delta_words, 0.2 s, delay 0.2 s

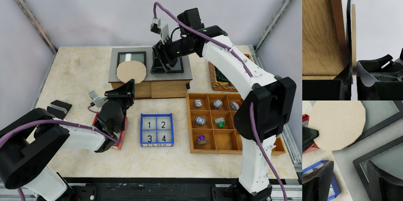R 5 513 452, -80 56 20, 40 26 88, 53. L -92 545 396, -1 2 100, 1 -100 2, 6. Camera 709, -2 87 50, 100 2 0

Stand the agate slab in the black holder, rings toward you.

R right 54 up 40 near 21 tipaway 10 ccw 10 tipright 4 close 1 L left 12 up 33 near 12 tipnear 3 ccw 1 tipleft 2 close 6
